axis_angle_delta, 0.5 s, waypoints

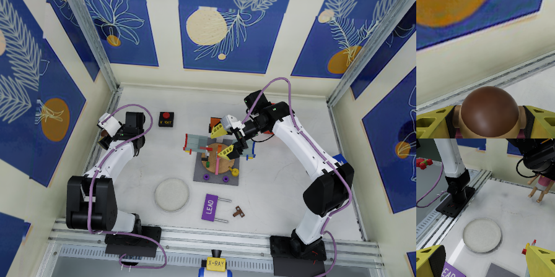R 256 24 291, -36 87 -35, 92 38 0, 66. L 333 449 177, 34 82 -45, 91 -41 -5, 52. Camera -119 40 946, 52 2 -85, 7 -100 2

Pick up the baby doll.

right position: 0.0 0.0 0.0; rotation: 0.83 0.47 0.32 0.1; gripper: 6.6
left position: 3.9 -6.5 6.5; rotation: 0.00 -0.16 -0.99 27.2; gripper: 3.2
